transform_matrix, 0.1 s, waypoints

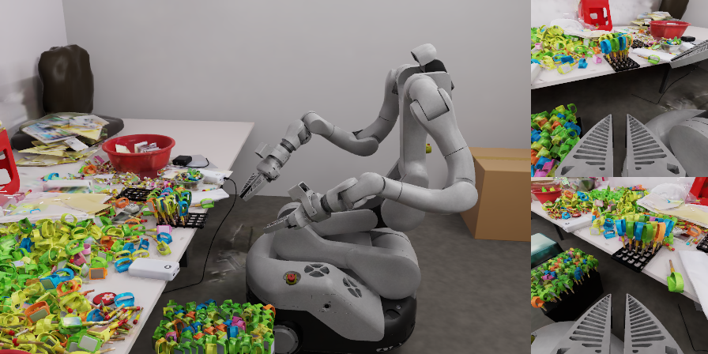R 343 33 78, 59 49 -64, 64 -77 0, 20. L 225 273 61, 77 -33 -55, -39 -92 0, 21. Base. Camera 74 1863 829, 10 -93 -34, -99 -10 0
right matrix: 0.494 0.638 0.590 0.343 0.409 -0.770 0.490 0.033 0.767 -0.001 -0.641 0.078; gripper: 0.020
left matrix: 0.504 -0.386 0.772 0.225 -0.207 -0.922 -0.326 0.273 0.838 0.004 -0.545 0.061; gripper: 0.021
base: 0.000 0.000 0.000

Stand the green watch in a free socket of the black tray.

right matrix: 0.498 0.630 0.596 0.342 0.406 -0.776 0.482 0.034 0.766 0.001 -0.642 0.078
left matrix: 0.507 -0.383 0.772 0.225 -0.209 -0.924 -0.322 0.272 0.836 0.002 -0.548 0.062
base: 0.025 0.005 -0.028
